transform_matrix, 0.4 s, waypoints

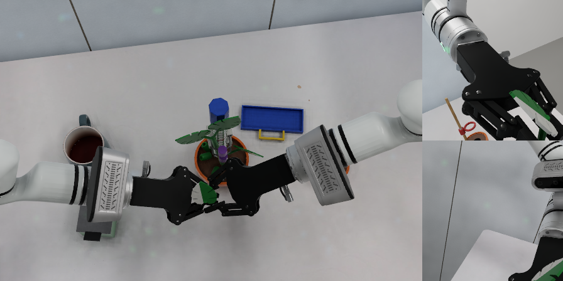R 304 4 241, -16 90 -41, 93 28 25, 21. L 317 -3 198, -9 -91 -41, -92 23 -32, 6. Camera 102 23 1030, 35 -4 -94, -11 -99 0
right matrix: -0.338 0.928 -0.157 0.304 0.336 0.275 0.901 0.004 0.879 0.252 -0.405 0.241; gripper: 0.021
left matrix: -0.390 -0.916 -0.089 0.317 -0.343 0.234 -0.910 -0.003 0.854 -0.325 -0.406 0.198; gripper: 0.006

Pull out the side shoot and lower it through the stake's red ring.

right matrix: -0.332 0.929 -0.162 0.304 0.338 0.278 0.899 0.004 0.881 0.244 -0.406 0.240; gripper: 0.000
left matrix: -0.390 -0.916 -0.090 0.316 -0.342 0.235 -0.910 -0.003 0.855 -0.324 -0.405 0.198; gripper: 0.000
